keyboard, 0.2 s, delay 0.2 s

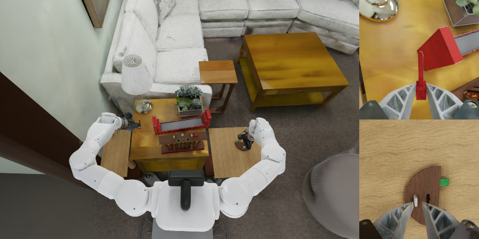R 474 1314 534, -2 100 1, 12 -1 99, 20. L -306 1198 624, 41 85 34, 91 -35 -22, 12. Camera 1389, -1 87 50, 100 1 0

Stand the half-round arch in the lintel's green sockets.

R> x1 L> d24 r10 w8 k1 q4 l3 x12
